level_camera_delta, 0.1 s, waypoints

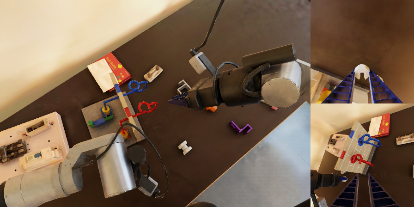R 52 609 241, -79 60 14, 52 54 66, 21. L -98 770 56, 0 100 -1, -57 -1 -82, 30. Camera 810, 0 94 35, 100 0 0

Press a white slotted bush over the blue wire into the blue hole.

R500500500500500499501 L503481505501493492470
